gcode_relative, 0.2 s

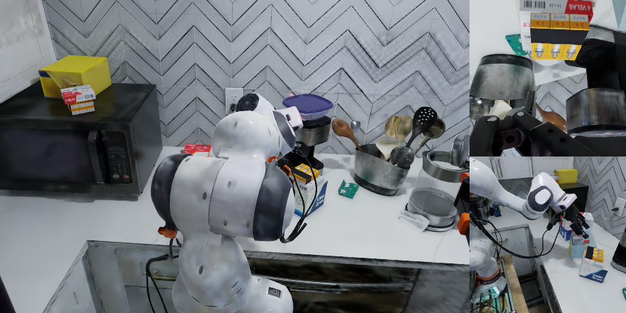R 506 -226 250, 50 -50 -70, 70 71 -1, 87. Camera -502 21 835, 86 -5 -51, -5 -100 1

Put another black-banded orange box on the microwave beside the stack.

G91 G1 X-0.7 Y-5.8 Z-12.8 A-0.1 B0.2 C-0.1 S88.2
